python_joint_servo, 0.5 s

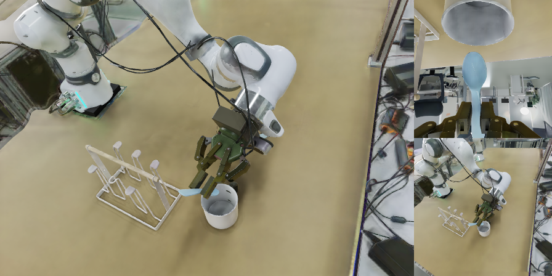R joints -2 48 -6 -79 -63 98 -53, 646 -320 194, -25 -89 -38, 96 -27 0, 12. Camera 860 -600 750, -35 56 -75, 91 41 -12
arm.servo_j([-0.028, 0.831, -0.109, -1.371, -1.093, 1.708, -0.931])
arm.gripper.move(0.012)

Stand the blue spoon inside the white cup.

arm.servo_j([-0.018, 0.867, -0.120, -1.347, -1.117, 1.712, -0.926])
arm.gripper.move(0.000)
